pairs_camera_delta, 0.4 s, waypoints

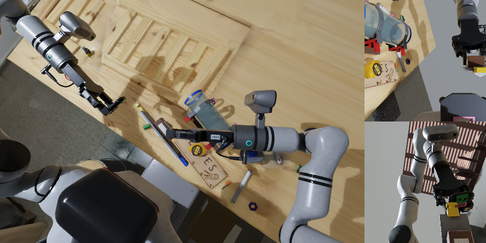R -20 28 439, -99 -5 11, 12 -4 99, 29. L -196 -39 486, 66 74 15, 0 19 -98, 53. Camera 763, -10 -20 -97

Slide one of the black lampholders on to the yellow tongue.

R: position x=+5 y=+7 z=+3 rotation rx=+4.3 ry=+0.8 rz=-1.4 grip=-29 | L: position x=+14 y=+5 z=-17 rotation rx=-0.8 ry=+4.9 rz=+0.2 grip=-41
